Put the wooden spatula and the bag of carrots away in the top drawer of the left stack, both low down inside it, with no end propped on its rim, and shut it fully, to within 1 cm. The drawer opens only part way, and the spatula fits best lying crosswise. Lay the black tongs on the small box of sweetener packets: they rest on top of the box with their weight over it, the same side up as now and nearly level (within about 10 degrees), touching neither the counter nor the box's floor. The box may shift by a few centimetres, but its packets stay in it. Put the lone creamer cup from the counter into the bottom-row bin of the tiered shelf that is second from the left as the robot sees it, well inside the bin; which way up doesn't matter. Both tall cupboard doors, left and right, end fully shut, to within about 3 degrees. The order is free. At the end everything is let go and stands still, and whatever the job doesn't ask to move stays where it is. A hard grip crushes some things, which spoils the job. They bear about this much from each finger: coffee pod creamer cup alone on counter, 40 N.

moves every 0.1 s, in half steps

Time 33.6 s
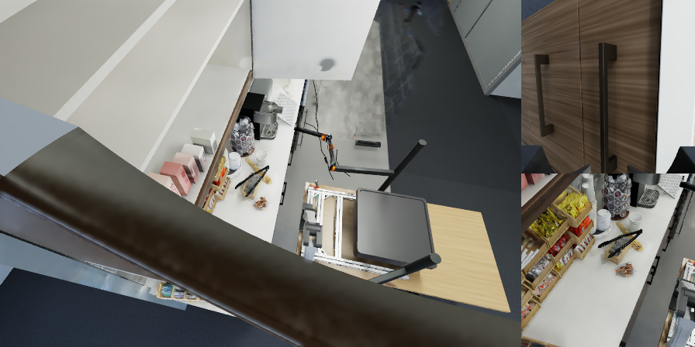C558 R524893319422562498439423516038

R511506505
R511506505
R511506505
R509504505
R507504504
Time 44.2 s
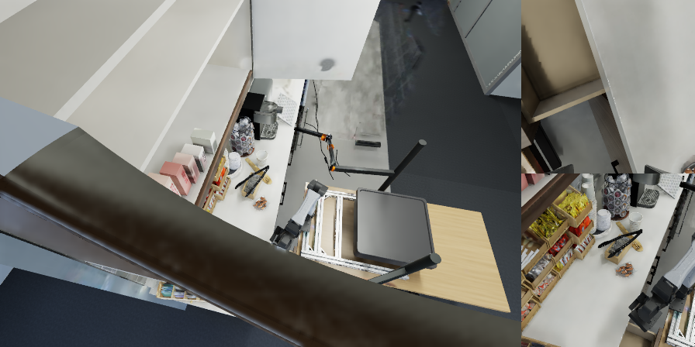C558 R529858369467594506420468551074

R460498576
R464498575501500496500
R465498579500500492500
R456498598501504490500
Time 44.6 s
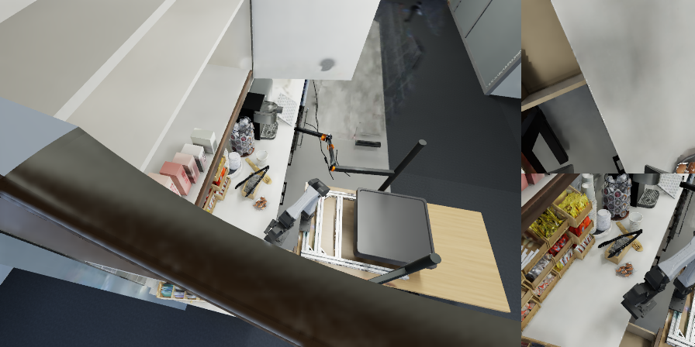C558 R523858379473596505421475556074

R467498580504502495500
R470496575504498495500
R467494578502498492500
R458492596501504490500
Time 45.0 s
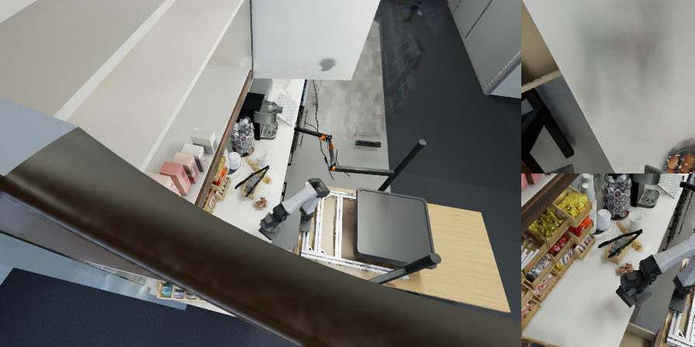C558 R519858389479598503422481560074

R463492579504504493500
R467494574504500493500
R469496579505498489500
R462494597504504487500
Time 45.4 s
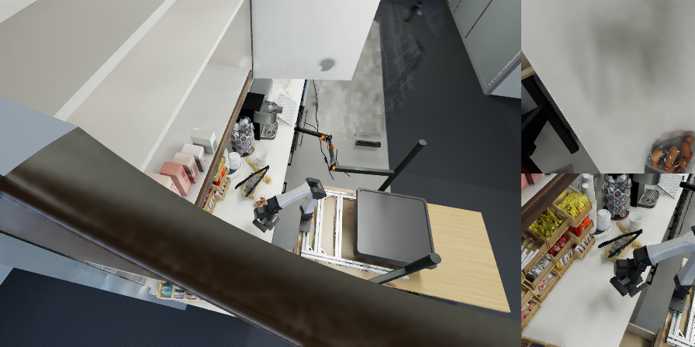C558 R513857399485599501424488563074

R470494583507504491500
R473496580505502491500
R476496583504500487500
R471496594504504485500
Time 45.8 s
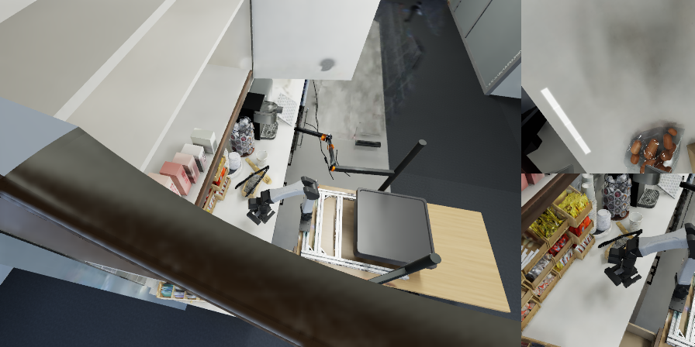C558 R507857409491600499426493567074

R477496587505504489500
R487496573507500490500
R492496564505500489500
R491496562505500489500
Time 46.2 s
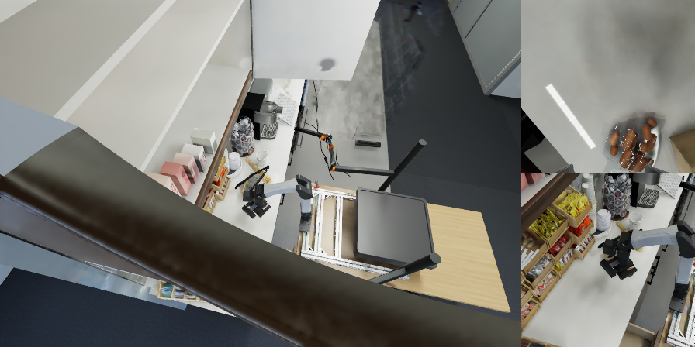C558 R503856417495600499427498568074

R493498562507502491500
R498498558507502491500
R500498550506502493500
R501498548508502494500
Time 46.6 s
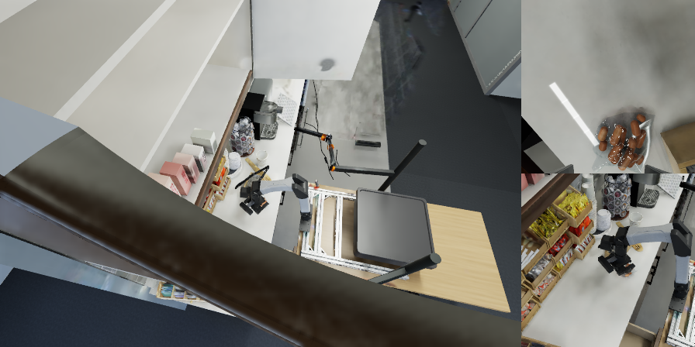C558 R501856421498600497428500569074

R501498546508502494500
R501498548508502494500
R501498548508502494500
R502500544507502496500
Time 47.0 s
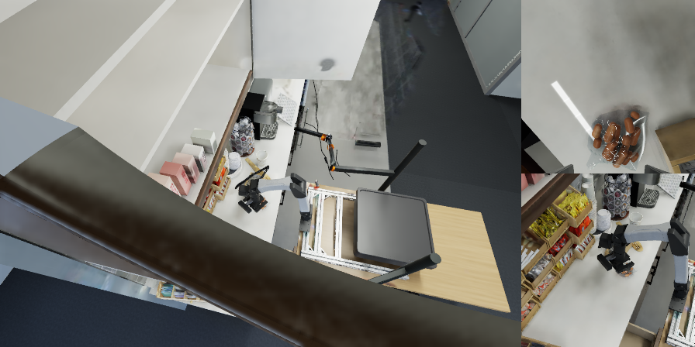C558 R500856424500600497429502570074

R506500537507502496500
R507500533509500498500
R508498531509500498500
R507500533509500498500
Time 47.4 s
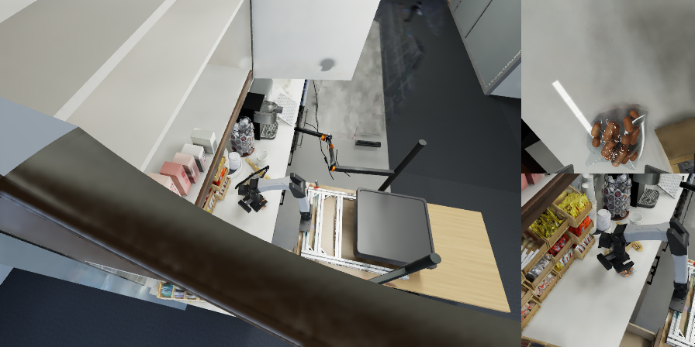C558 R500856424501600497429503570074

R507500533509502498500
R506500529509502498500
R505500520507500498500
R503500511
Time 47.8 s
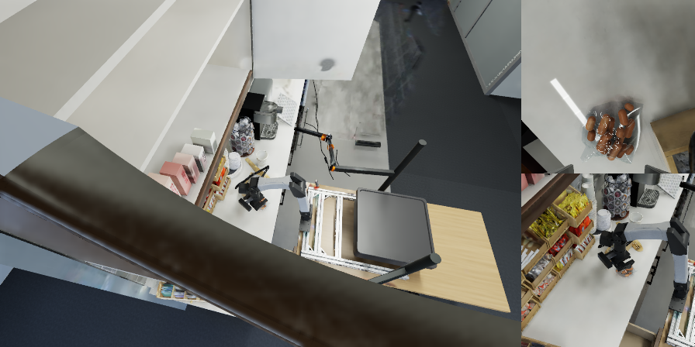C558 R500856427501600499429501570074

R503500505
hold
hold
hold
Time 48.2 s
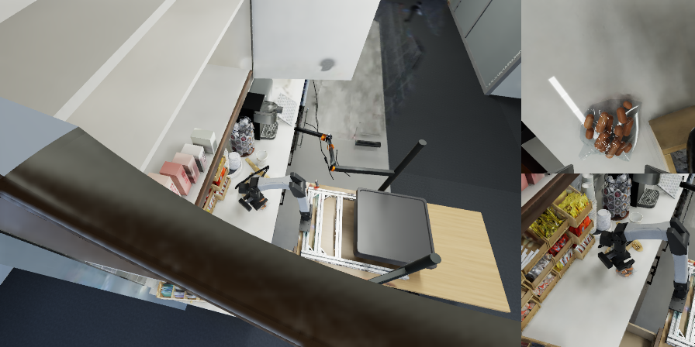C558 R500856428501600500429501570074

hold
R502532494
R503558490500496500500
R503576488
R496558491
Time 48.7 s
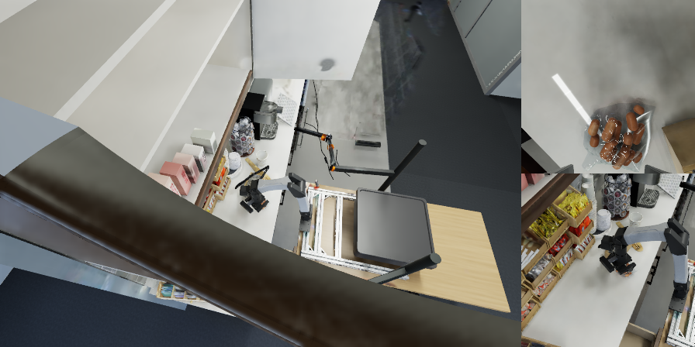C558 R503863427505600500429504570074

R483548493500496506500
R478540496501496511500
R483542495500496508500
R488540492
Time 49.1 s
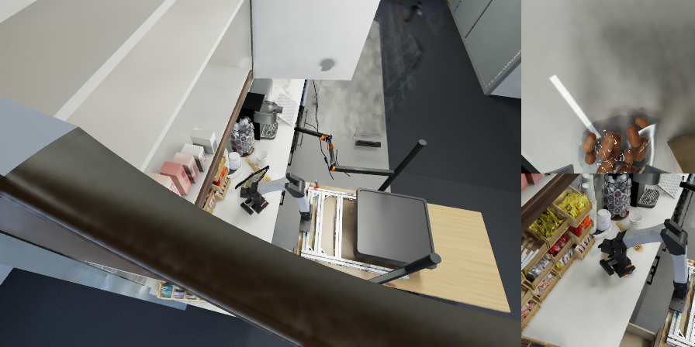C558 R503869427503600500428502570074

R488534492
R488528492
R490526493
R492530491
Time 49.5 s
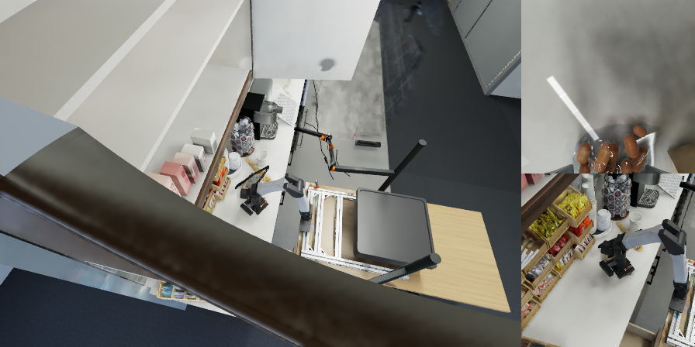C558 R502872428502600501428501570074

R494532490
R494526490
R494516490
R494510490
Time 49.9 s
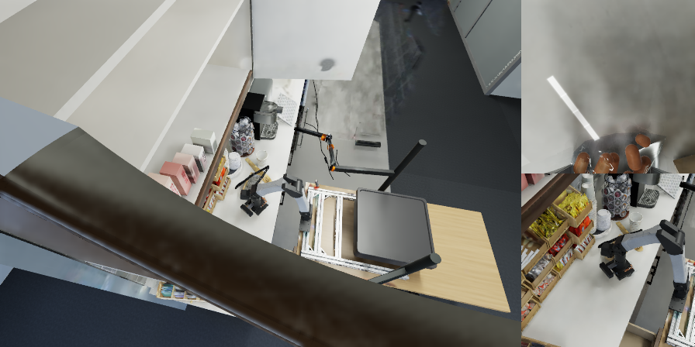C558 R502875428502600500428501569074

R494508490
R494508490
R496508491
R496506491
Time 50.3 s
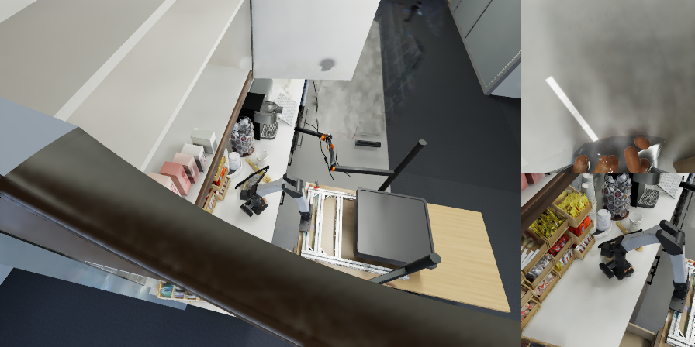C558 R501875428502600501428501569074

R498504491
R497502495
hold
hold
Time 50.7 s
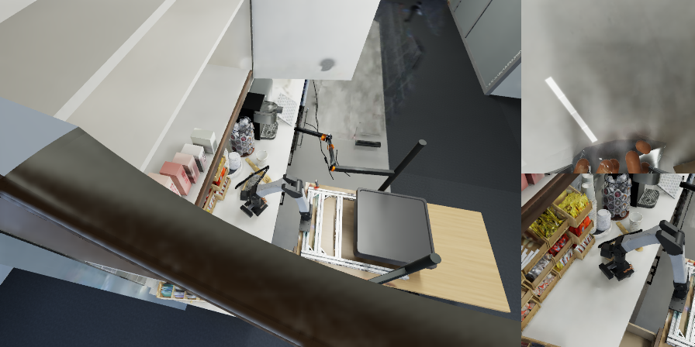C558 R501876427501600500427501569074

hold
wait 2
R502500501500500500460
R502500501500500500460
R502500501501500498460
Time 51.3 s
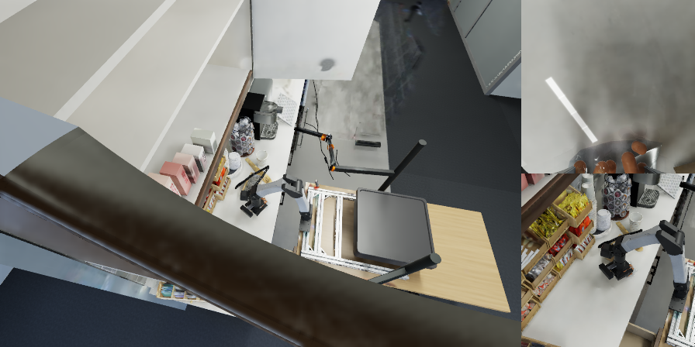C558 R501876427501600500427501569061

R502500501501500498460
R502500501500500500460
R502500501500500500460
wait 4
R502454499500496500490
R502408499500492500490
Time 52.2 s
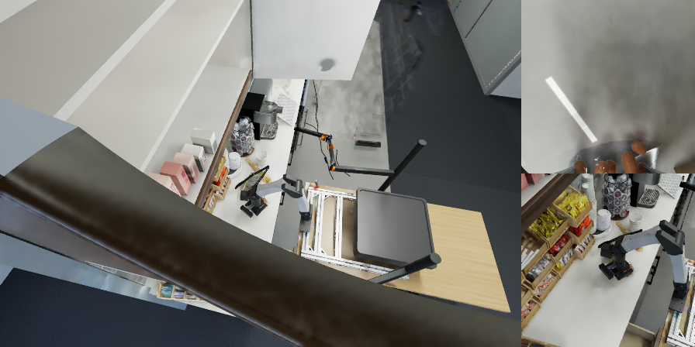C558 R502875427503600500427502568061

R510386463502486501490
R514374429503482505490
R522406407502480507490
R533442405501486502490
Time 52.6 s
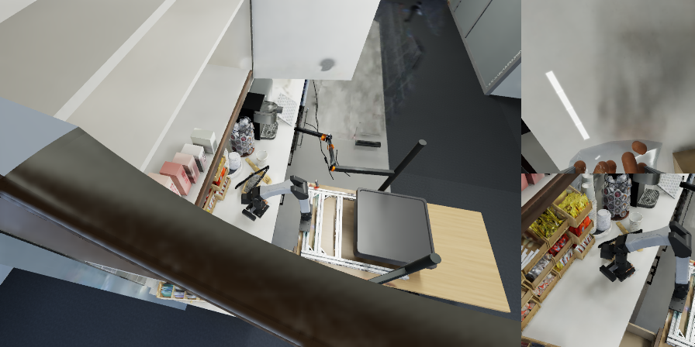C558 R503862415501600500418501558061

R538470417500492500490
R531484449
R528484446499500502490
R524480438501500504490
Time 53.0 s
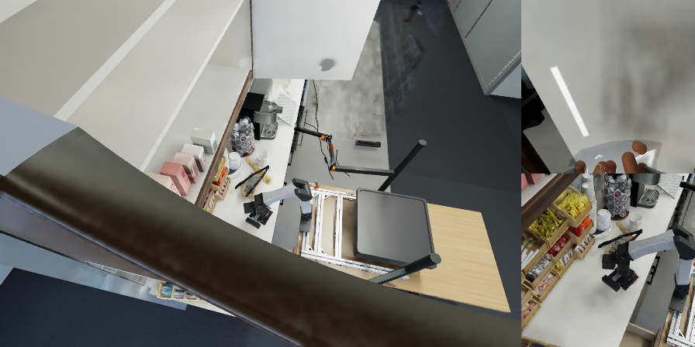C558 R508861405504600500415504553061

R526480422500496506490
R519480441500498508490
R520480443500500508490
R519480439500502508490
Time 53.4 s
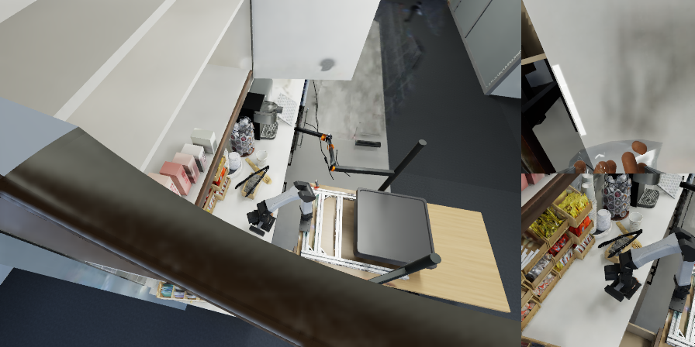C558 R512861394505600501412504548061

R522482423500498508490
R515482440500498508490
R515482442500500508490
R516484438498502508490
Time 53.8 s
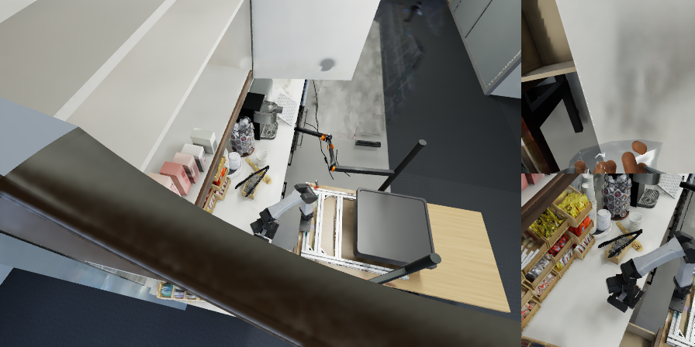C558 R516861383505600501410503543061

R519484424498498508490
R512484437498498508490
R508484436498500508490
R506484429498500508490
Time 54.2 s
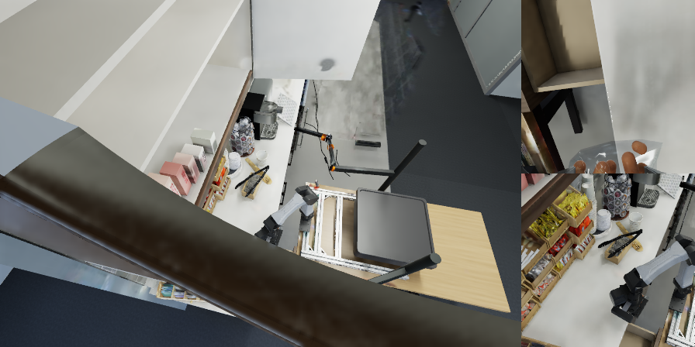C558 R521861373504600502407503538061

R508484413498498508490
R507486431498498508490
R508486434498500506490
R509486432498500506490
